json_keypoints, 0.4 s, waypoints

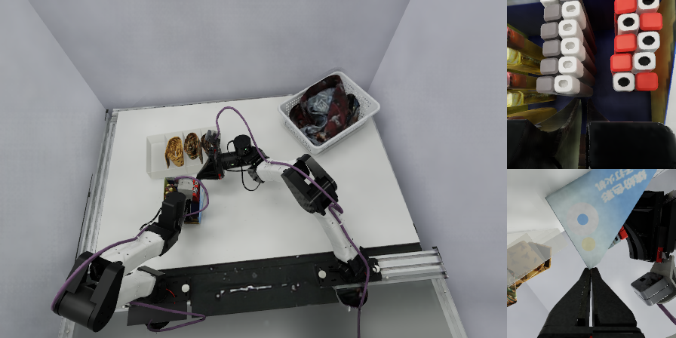R 355 158 106, -4 99 -10, -87 2 50, 0. L 282 229 29, 81 -4 -59, -15 -98 -14, 7. Camera -128 -1 987, 48 -3 -87, -9 -100 -2
{"right": {"points": [359.1, 38.2, 117.7, 363.5, 157.3, 101.0, 346.2, 157.7, 110.9]}, "left": {"points": [185.1, 233.5, 99.9, 280.0, 215.6, 27.5, 284.0, 241.7, 31.3]}}

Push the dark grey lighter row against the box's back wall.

{"right": {"points": [355.8, 35.7, 108.9, 359.6, 154.2, 88.1, 342.6, 154.9, 98.6]}, "left": {"points": [189.0, 233.9, 101.8, 286.6, 216.6, 32.9, 290.1, 242.0, 36.4]}}
